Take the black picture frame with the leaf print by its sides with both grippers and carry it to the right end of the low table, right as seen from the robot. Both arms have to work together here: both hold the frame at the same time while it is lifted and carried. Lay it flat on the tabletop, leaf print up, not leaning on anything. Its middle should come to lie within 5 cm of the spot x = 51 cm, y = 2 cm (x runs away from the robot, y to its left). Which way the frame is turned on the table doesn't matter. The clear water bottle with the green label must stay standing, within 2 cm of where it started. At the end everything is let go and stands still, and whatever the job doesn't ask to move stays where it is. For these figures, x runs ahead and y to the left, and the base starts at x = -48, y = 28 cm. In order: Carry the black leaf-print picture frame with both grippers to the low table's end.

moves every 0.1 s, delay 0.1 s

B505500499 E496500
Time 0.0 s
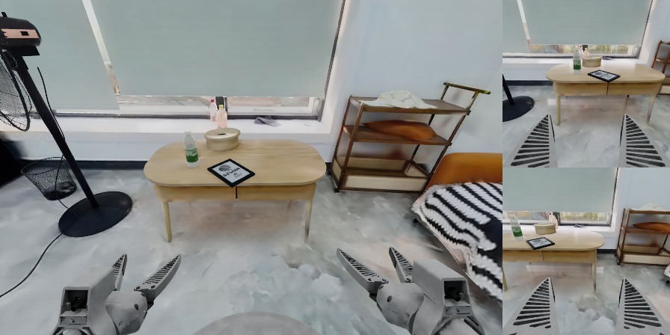C533 R572611329497536593600500503119e555558166 L445611323500539592600500500119e444555161 E500533

B510500501
B515500502
B519499503
B521499503
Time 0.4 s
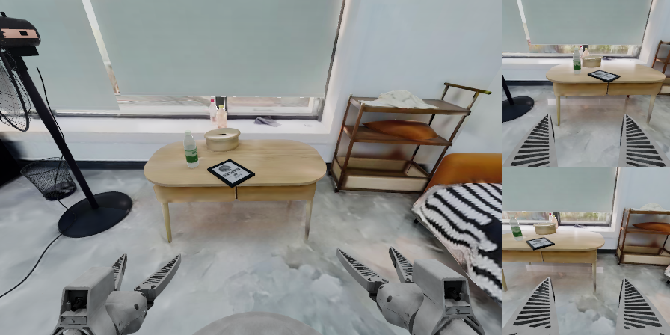C533 R572611329497536593600500503119e555558166 L445611323500539592600500500119e444555161 E500533

B522499503
B523499504
B523499504
B523499503
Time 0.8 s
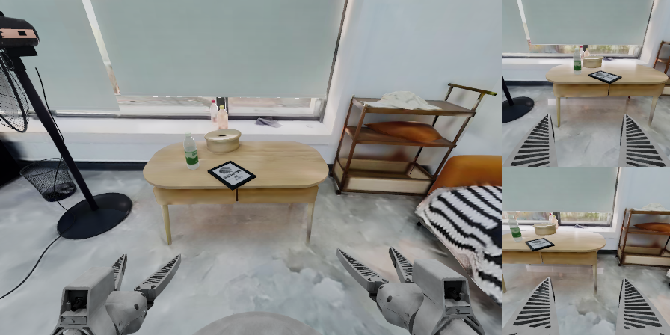C533 R572611329497536593600500503119e555558166 L445611323500539592600500500119e444555161 E500533

B523499503
B523499504
B523499504
B523499504
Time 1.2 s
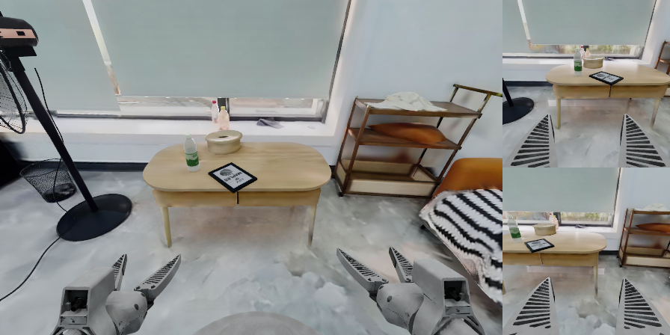C533 R572611329497536593600500503119e555558166 L445611323500539592600500500119e444555161 E500533

B523499503
B523499503
B523499504
B523499504
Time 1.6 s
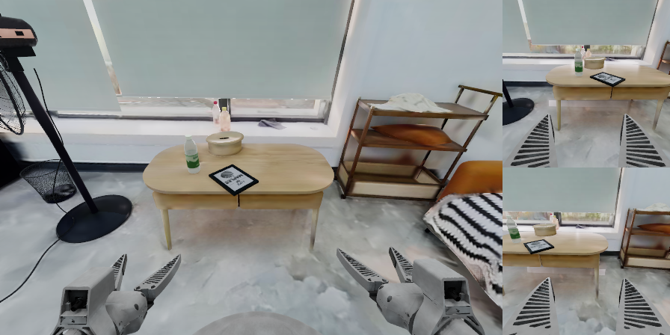C533 R572611329497536593600500503119e555558166 L445611323500539592600500500119e444555161 E500533

B523499504
B523499504
B523499503
B522499503
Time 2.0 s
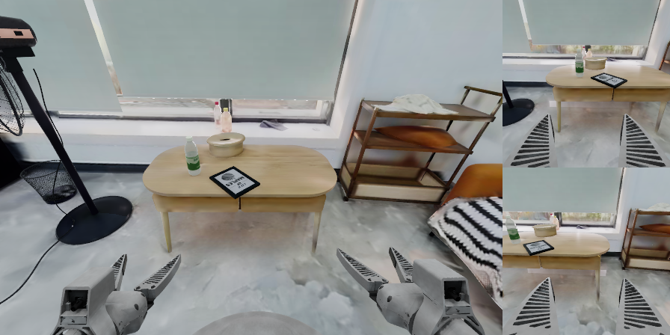C533 R572611329497536593600500503119e555558166 L445612323500539592600500500119e444555161 E500533

B522499504
B522499504
B523499504
B523499504
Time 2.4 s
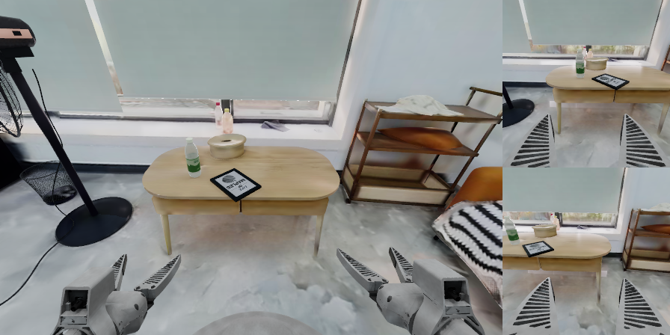C533 R572611329497536593600500503119e555558166 L445612323500539592600500500119e444555161 E500533

B523499503
B523499503
B523499503
B523500504
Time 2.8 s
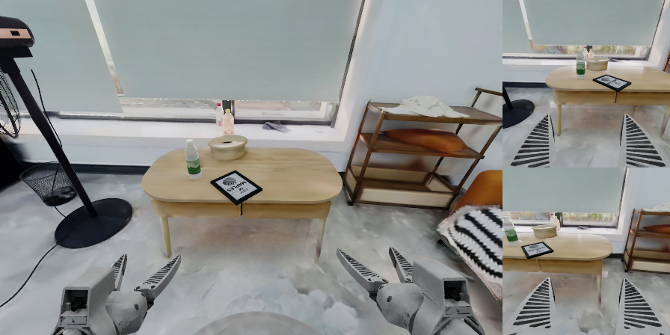C533 R572611329497536593600500503119e555558166 L445612323500539592600500500119e444555161 E500533

B523500504
B523500504
B523500504
B523500504
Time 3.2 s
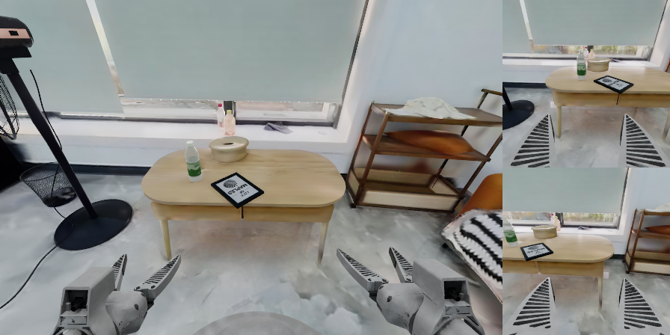C533 R572611329497536593600500503119e555558166 L445612323500539592600500500119e444555161 E500533

B523500503
B523500503
B523500503
B522501504
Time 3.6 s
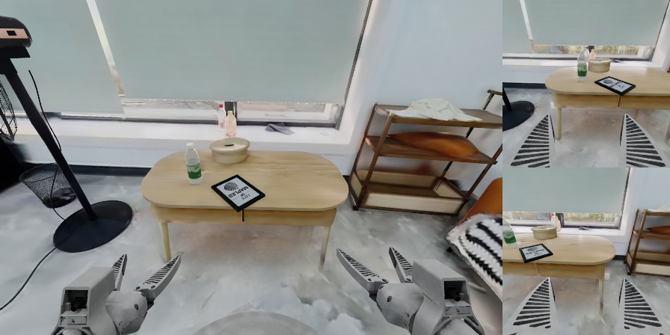C533 R572611329497536593600500503119e555558166 L445612323500539592600500500119e444555161 E500533

B522501504
B522501504
B523501504
B523501504
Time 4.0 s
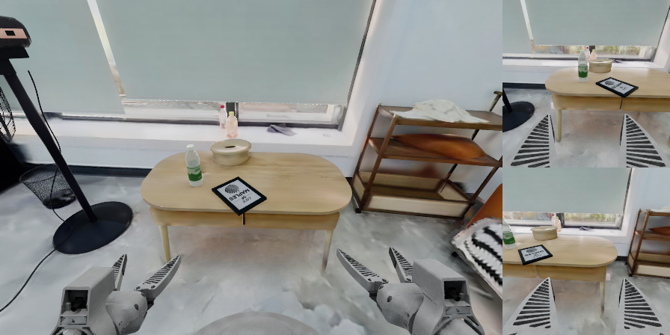C533 R572611329497536593600500503119e555558166 L445612323500539592600500500119e444555161 E500533

B523501504
B523501503
B523500503
B523500503
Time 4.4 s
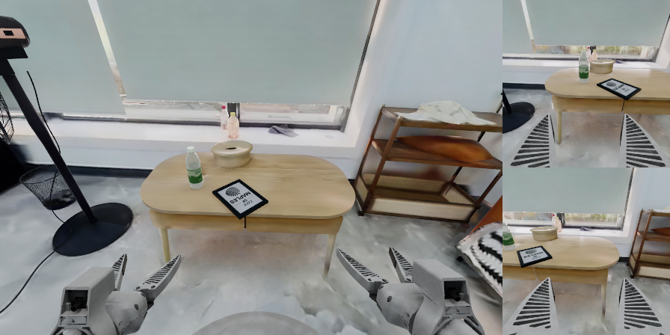C533 R572611329497536593600500503119e555558166 L445612323500539592600500500119e444555161 E500533

B523500504
B523501504
B523501504
B523501504
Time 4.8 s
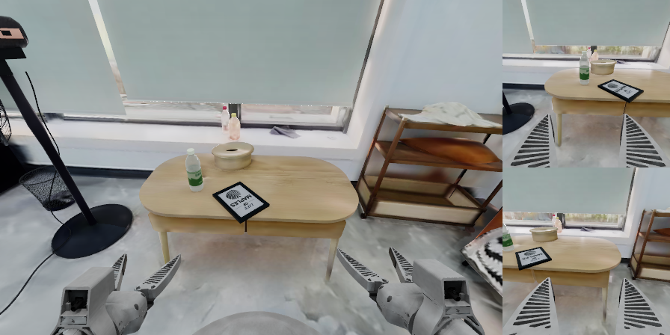C533 R572611329497536593600500503119e555558166 L445612323500539592600500500119e444555161 E500533

B523501504
B523501503
B523501503
B523501503
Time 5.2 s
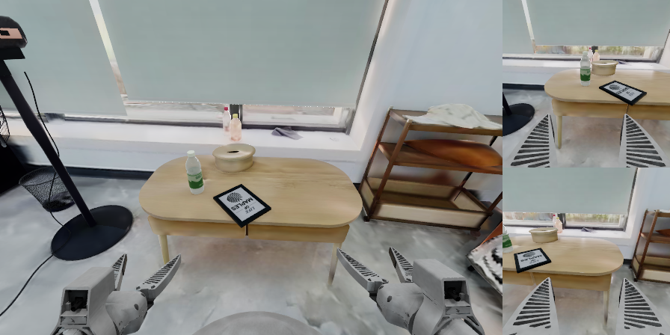C533 R572611329497536593600500503119e555558166 L445612323500539592600500500119e444555161 E500533

B523501504
B523501504
B523501504
B523500504
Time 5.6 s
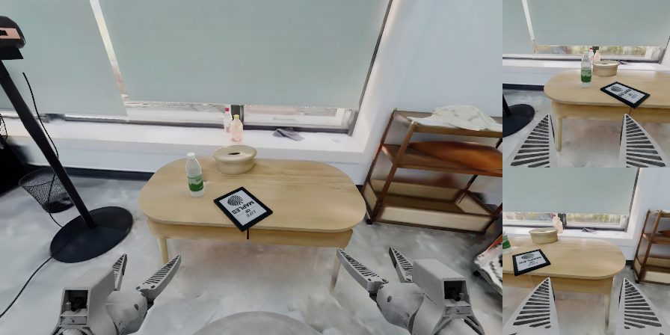C533 R572611329497536593600500503119e555558166 L445612323500539592600500500119e444555161 E500533

B523500504
B523500504
B523501503
B523501503
